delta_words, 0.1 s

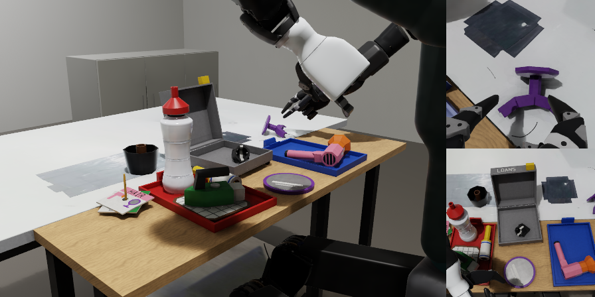R 188 280 1271, -73 68 5, 3 -3 100, 51, tips 21 61 204, 18 130 202, 3 69 135, -20 76 137, -43 84 138. L 198 151 766, 27 74 62, 67 32 -67, 59, tips 5 75 186, 9 154 181, 20 97 133, 42 104 129, 65 111 125. Camera 349, 0 29 96, 100 0 0

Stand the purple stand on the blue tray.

R left 6 down 3 away 7 cw 1 open 6t500500500i500500500l500500500 L open 3t500501500i500500500l500500500
